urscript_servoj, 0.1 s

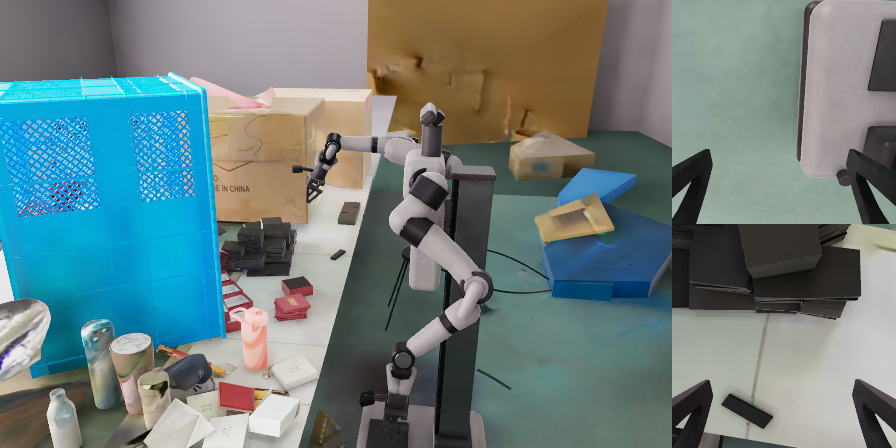R joints -13 81 2 -106 61 66 -22, 502 -455 235, 40 8 -92, 21 -98 1, 89. L joints 55 33 12 -107 12 44 -8, 95 305 -226, 8 0 -100, 0 -100 0, 89. Torso joints 641. Base. Camera 55 1617 891, 15 -93 -34, -99 -16 0
servoj([-0.2324, 1.4084, 0.0397, -1.8530, 1.0664, 1.1485, -0.3770]) # right
rq_move(2) # right
servoj([0.9537, 0.5729, 0.2023, -1.8717, 0.2054, 0.7594, -0.1459]) # left
rq_move(3) # left
set_torso([0.641])
set_base([0.000, 0.000, 0.0000])

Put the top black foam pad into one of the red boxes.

set_base([0.009, 0.004, 0.0000])
